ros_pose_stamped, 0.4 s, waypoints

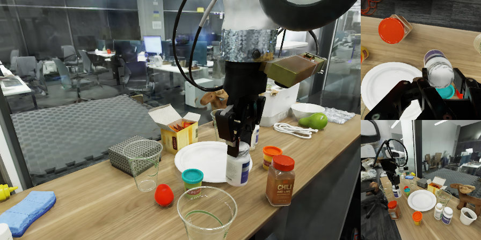R 487 64 150, 2 -2 -100, 3 100 -2, 39. Camera 298 433 368, 64 -68 -37, -74 -67 -4
pose: {position: {x: 0.4869, y: 0.0640, z: 0.1504}, orientation: {x: 0.013, y: 1.000, z: -0.008, w: 0.008}}
gripper: {position: 0.0391}

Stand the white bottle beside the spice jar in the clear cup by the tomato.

pose: {position: {x: 0.4722, y: 0.1312, z: 0.2065}, orientation: {x: -0.035, y: 0.999, z: -0.001, w: 0.001}}
gripper: {position: 0.0003}
